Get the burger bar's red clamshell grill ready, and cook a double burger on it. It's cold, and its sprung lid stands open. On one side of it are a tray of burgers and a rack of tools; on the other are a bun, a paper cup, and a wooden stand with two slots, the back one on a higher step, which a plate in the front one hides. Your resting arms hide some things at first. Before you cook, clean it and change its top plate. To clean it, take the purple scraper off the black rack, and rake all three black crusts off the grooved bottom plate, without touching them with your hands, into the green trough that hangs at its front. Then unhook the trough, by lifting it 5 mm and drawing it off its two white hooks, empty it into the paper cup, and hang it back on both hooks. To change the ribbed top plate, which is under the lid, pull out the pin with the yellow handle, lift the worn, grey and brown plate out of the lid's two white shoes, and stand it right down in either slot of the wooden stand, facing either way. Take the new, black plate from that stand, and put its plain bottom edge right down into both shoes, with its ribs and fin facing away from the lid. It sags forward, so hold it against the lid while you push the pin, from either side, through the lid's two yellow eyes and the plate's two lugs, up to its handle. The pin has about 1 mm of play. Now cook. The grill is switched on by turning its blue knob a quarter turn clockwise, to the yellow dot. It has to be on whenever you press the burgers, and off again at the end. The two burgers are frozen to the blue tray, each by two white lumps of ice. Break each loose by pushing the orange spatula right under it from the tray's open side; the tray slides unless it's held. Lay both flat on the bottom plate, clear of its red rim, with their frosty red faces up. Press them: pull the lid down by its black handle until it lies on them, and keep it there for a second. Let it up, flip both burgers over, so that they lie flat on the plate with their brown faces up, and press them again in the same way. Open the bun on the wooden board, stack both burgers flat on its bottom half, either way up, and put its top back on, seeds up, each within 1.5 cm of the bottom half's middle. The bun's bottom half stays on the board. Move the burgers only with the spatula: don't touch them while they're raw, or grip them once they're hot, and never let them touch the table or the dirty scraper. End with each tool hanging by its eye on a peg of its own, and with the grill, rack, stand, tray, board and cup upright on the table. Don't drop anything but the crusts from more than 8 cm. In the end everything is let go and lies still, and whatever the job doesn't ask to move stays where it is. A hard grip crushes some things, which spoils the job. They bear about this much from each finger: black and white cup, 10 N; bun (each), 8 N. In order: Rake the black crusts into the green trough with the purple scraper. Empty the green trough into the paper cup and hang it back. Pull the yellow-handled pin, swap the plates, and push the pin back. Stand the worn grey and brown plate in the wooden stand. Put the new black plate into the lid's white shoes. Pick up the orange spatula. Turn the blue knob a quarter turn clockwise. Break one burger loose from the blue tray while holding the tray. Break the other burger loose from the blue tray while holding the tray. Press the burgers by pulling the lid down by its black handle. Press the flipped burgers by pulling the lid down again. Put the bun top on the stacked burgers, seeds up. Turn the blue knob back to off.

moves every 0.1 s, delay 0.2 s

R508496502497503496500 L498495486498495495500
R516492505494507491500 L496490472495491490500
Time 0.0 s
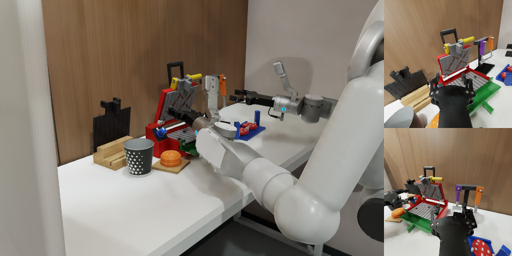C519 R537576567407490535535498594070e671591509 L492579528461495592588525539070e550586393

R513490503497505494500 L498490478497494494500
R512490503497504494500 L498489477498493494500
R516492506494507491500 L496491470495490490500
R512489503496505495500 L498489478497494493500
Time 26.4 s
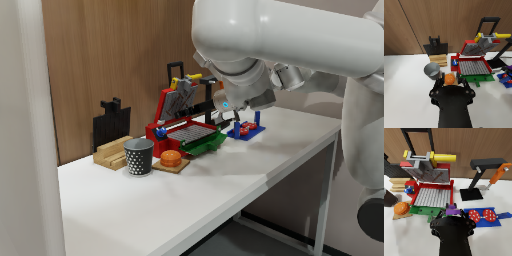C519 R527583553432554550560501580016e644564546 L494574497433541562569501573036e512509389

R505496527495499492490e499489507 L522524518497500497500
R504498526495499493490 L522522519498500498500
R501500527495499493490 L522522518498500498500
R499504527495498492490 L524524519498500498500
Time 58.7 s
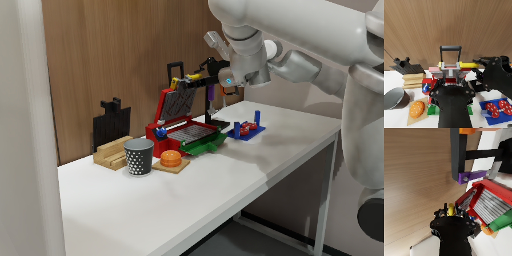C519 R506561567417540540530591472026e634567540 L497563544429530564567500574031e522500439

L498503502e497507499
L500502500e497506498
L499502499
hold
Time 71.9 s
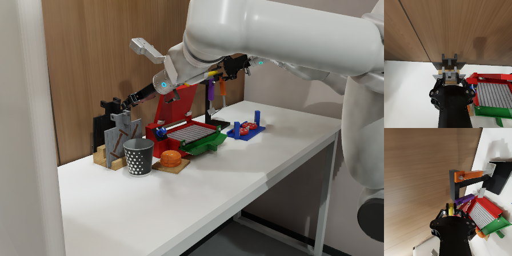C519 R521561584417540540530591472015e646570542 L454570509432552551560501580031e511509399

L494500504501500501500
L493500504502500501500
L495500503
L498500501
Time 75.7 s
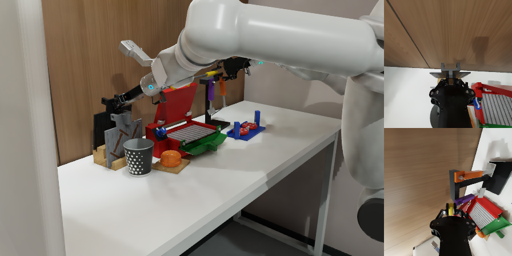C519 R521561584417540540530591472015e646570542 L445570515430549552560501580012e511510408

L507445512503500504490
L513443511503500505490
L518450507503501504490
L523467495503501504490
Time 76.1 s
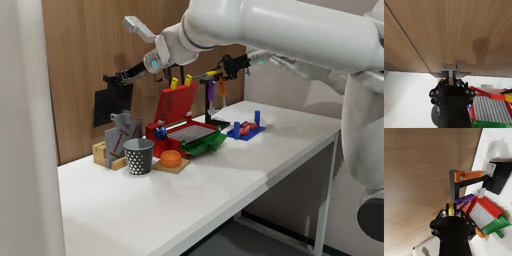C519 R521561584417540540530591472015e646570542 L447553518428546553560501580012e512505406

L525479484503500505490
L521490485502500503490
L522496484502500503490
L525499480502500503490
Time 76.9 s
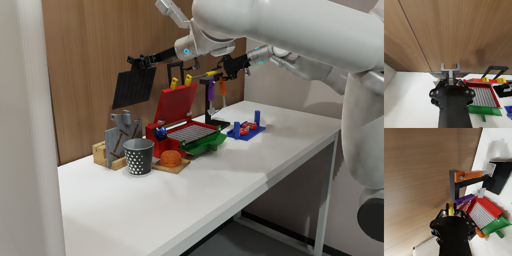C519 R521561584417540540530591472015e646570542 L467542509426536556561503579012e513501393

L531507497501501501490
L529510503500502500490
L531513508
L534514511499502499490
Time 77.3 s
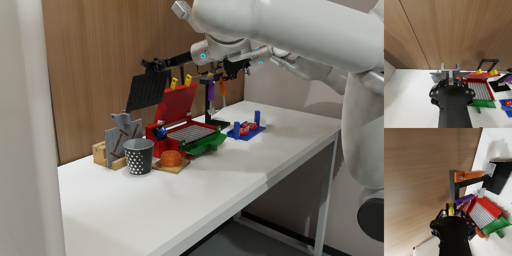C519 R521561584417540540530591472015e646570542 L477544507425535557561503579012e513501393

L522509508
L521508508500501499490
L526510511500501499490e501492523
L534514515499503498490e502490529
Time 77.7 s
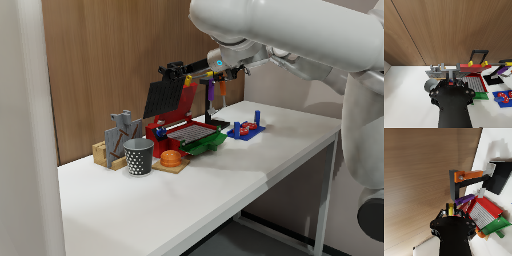C519 R521561584417540540530591472015e646570542 L488549510427536558563503578012e513501399

L521508508
L521508510
L525511514500501500490
L531514518e508492537
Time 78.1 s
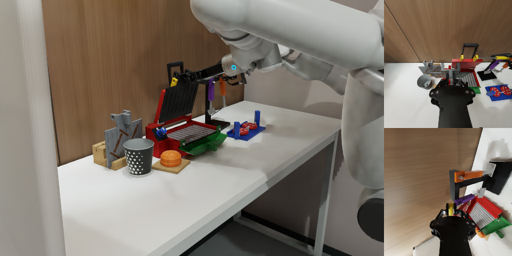C519 R521561584417540540530591472015e646570542 L498553514429538559564502577012e513499408

L520513524502501504490e511491543
L511511531503502508490
L505509524502501506490
L498508521503500506490e512499531
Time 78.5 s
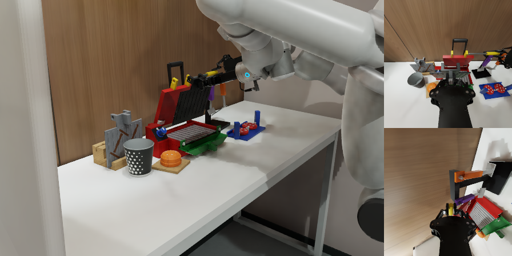C519 R521561584417540540530591472015e646570542 L508558523429534562566502575012e516498423

L492504523505499508490e514498532
L492503522504500508490
L494503518503500506490
L495504514502500505490
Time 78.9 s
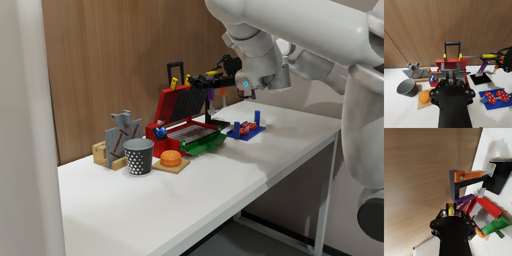C519 R521561584417540540530591472015e646570542 L507561533426524563566504575012e521499435

L494502510502499503490
L493501507502499502490e505500508
L494499506e504499506
L494498506501500502490
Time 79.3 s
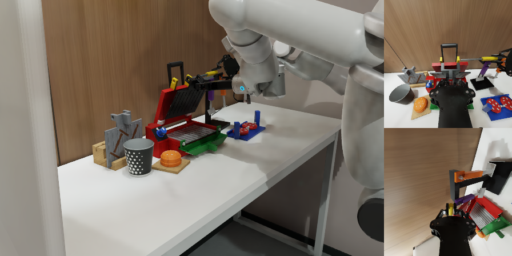C519 R521561584417540540530591472015e646570542 L505562538425518564566505575012e523502441

L493498505501500502490
L495500505501500502490
L496500504
L498500503
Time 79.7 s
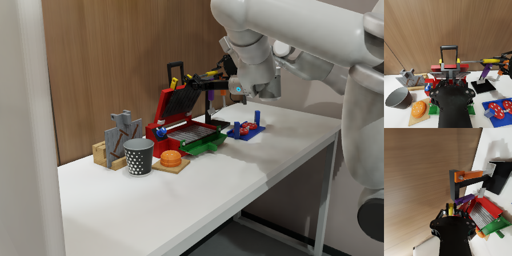C519 R521561584417540540530591472015e646570542 L503562540425515564566505575012e524502442

hold
hold
hold
hold
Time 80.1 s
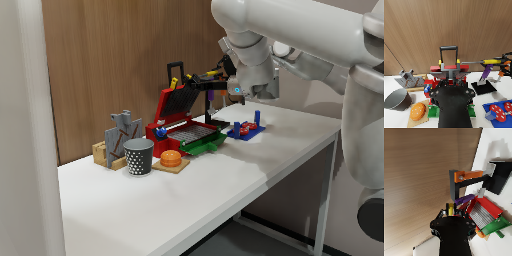C519 R521561584417540540530591472015e646570542 L502562541425514564566505575012e524503443

hold
L498503500
L497507501501500501490
L498508502
L499507502
L502503504
L505502506e500509503
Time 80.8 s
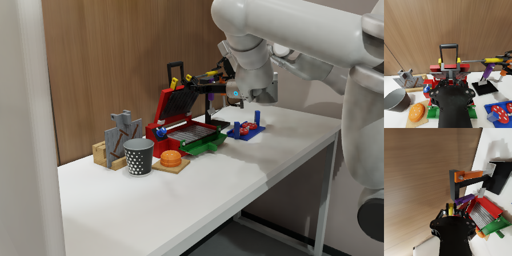C519 R521561584417540540530591472015e646570542 L501565542425513564565505575012e524505444

L504500505e498508500
L500502501502500498490
L498503499503501497490
L496504498503502497490
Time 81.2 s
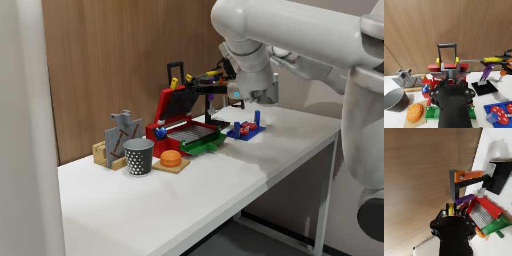C519 R521561584417540540530591472015e646570542 L502565543424513564565505576012e524507445

L494504497502502497490
L496503497
L497502499499500498490
L496503501498500497490
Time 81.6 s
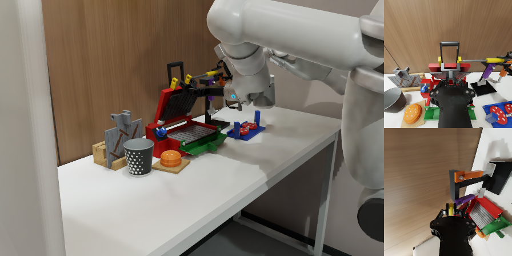C519 R521561584417540540530591472015e646570542 L500567543426514566567500575012e522509442

L494501503496500495490
L500500500500500500490
L500500500500500500490
hold
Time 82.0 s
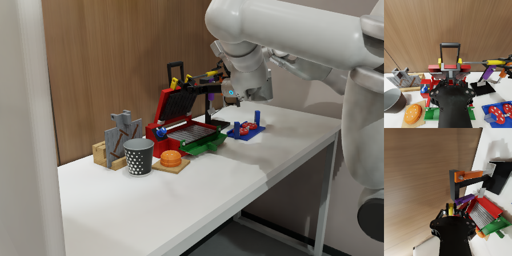C519 R521561584417540540530591472015e646570542 L499566544427517566567500574012e521508441

hold
hold
L500503497501500501490
L500504495502500503490
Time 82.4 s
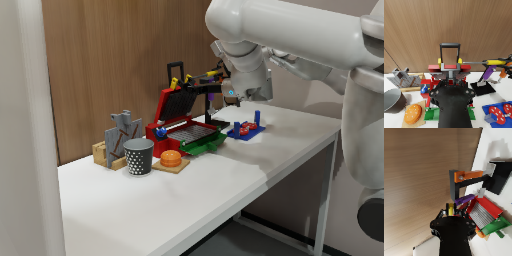C519 R521561584417540540530591472015e646570542 L499566544427517566567500574012e521508441

L498503497500500501490
L496500500497500497490
L494499502496499496490
L494499502496499495490
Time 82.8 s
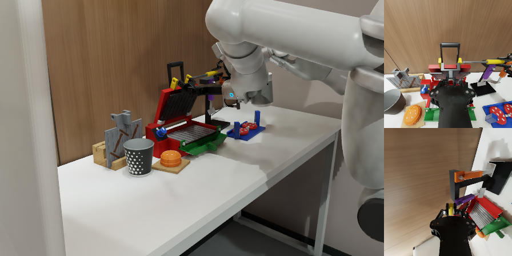C519 R521561584417540540530591472015e646570542 L499566543427516567567500574012e521508441

L495499502497499496490
L495499502497499496490
L495499502496500496490
L495499502496500496490
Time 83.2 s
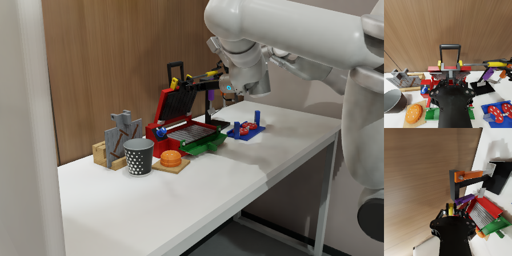C519 R521561584417540540530591472015e646570542 L498565545428523565567500574012e521506439

L497500501498500497490
L498501499
L499502499
L499502499
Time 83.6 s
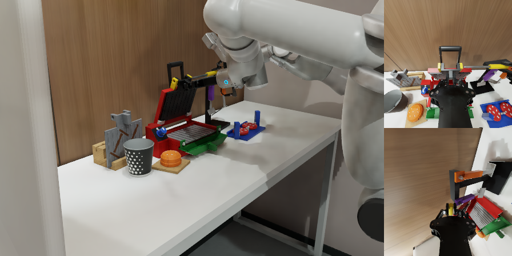C519 R521561584417540540530591472015e646570542 L496564546429529564567500574012e520505438

L499502499
L499502499
L499502499
L499502499
R498500498 L499502499
R496500495 L499502499
R495500494 L499502499
R495500494 L499502499
R495500494 L499502499
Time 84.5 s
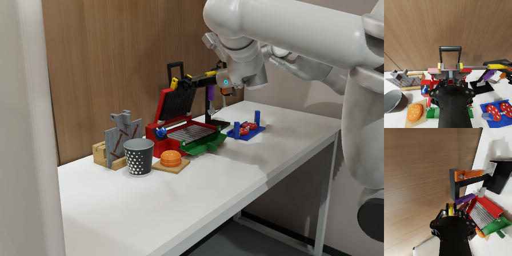C519 R521561583417540540530591472015e645570541 L496564546429529565567500574012e520505438

R495500494 L499502499
R495500494 L499502499
R495501494 L499502499
R496501495e495504495 L499502499
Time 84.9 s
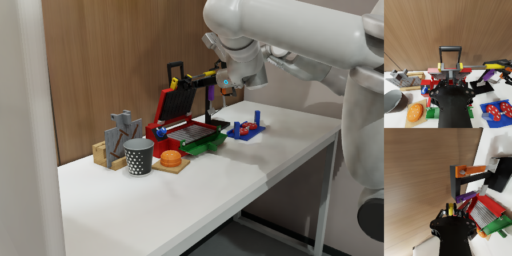C519 R519560581417539540530591472015e644570541 L496564546429529565567500574012e520505438

R495501494e494504495 L499502499
R495502494 L499502499
R496501495 L499502499
R495501494 L499502499
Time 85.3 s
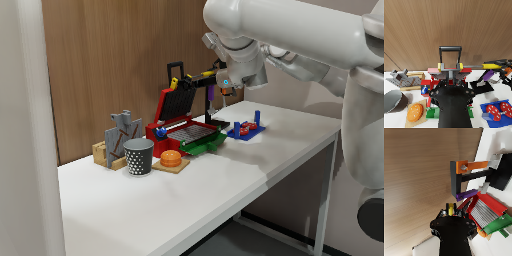C519 R517560579417539540530591473015e642571540 L496564546429529565567500574012e520505438

R494501493 L499502499
R495501494 L499502499
R495501494 L499502499
R495501494 L499502499
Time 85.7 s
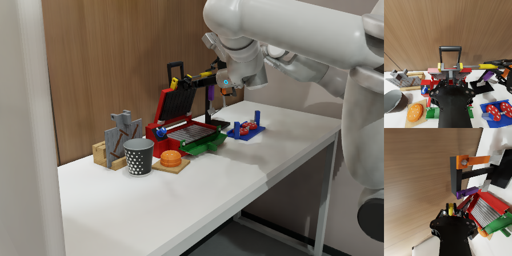C519 R516561577417539540530591472015e640571539 L496564546429529565567500574012e520505438

R495501494 L499502499
R495501494 L499502499
R495501494 L499502499
R496501494 L499502499
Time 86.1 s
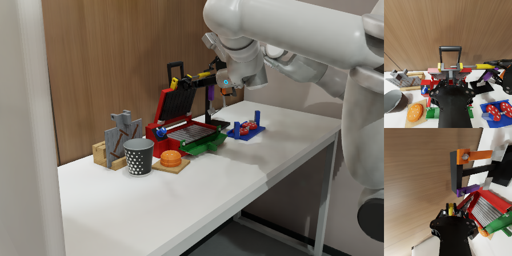C519 R514561575417539540530591472015e639571538 L496564546429529565567500574012e520505438

R495501494 L499502499
R494501493 L499502499
R495501494 L499502499
R496501494 L499502499
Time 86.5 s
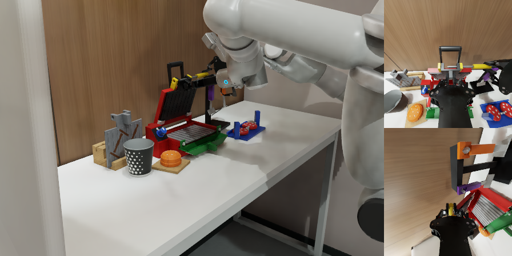C519 R512561573417539540530591472015e637571538 L496564546429529565567500574012e520505438

R495501494 L499502499
R495501494 L499502499
R495501494 L499502499
R495501493 L499502499
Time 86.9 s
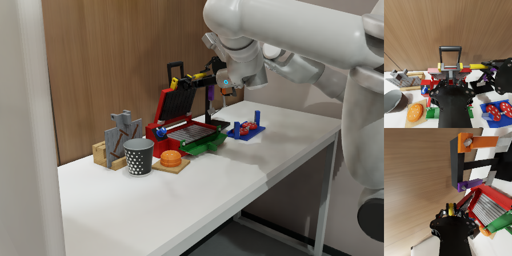C519 R510561572417539540530591472015e636571537 L496564546429529565567500574012e520505438

R495501494 L499502499
R495501494 L499502499
R495501493 L499502499
R495501494 L499502499
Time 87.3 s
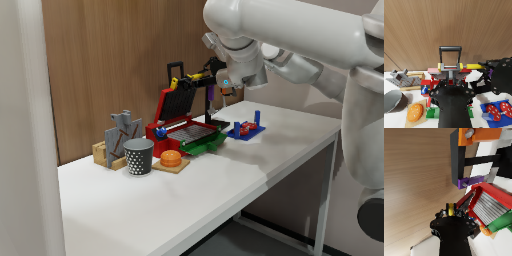C519 R509561570417539540530591472015e634571536 L496564546429529565567500574012e520505438

R496501495 L499502499
R496501495 L499502499
R496501495 L499502499
R496501495 L499502499
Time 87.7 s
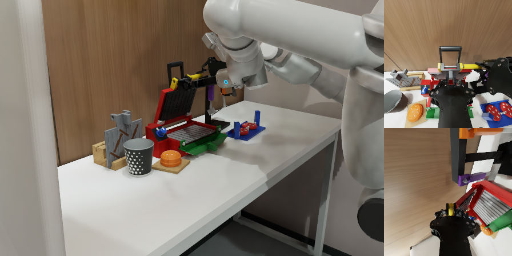C519 R507561568417539540530591472015e633571536 L496564546429529565567500574012e520505438

R498501497 L499502499
R499501498 L499502499
R499501498 L499502499
R499501498 L499502499
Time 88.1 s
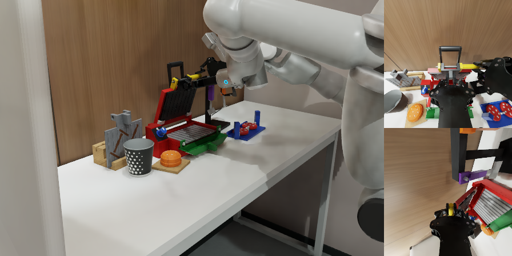C519 R506561567417539540530591472015e632571535 L496564546429529565567500574012e520505438

R499501498 L499502499
L499502499
L499502499
L499502499
R500500498500499500516 L499502499500499500525
R500500498500499500516 L499502499500499500525
R500500499500500500514 L499501499499500500520
L500500499500500500505
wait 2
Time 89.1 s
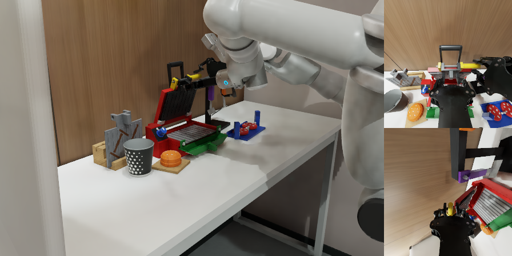C519 R506561566417540539531591472029e632571535 L496564546429529564567500574035e520505438

hold
R512495496 L504498496
R524490491500499500500 L508497493
R524495496505496496500 L510495492
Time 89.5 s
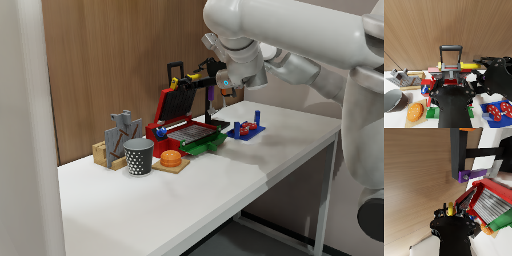C519 R507560566417540540531591472030e633571536 L496564545429529564567500574036e520505438

R520504502509494493500 L510495492
R516510506511492490500 L509496491
R514514508512491489500 L508498490500500499500e503488498
R514513510513491489500 L504503490499499497500e502489498
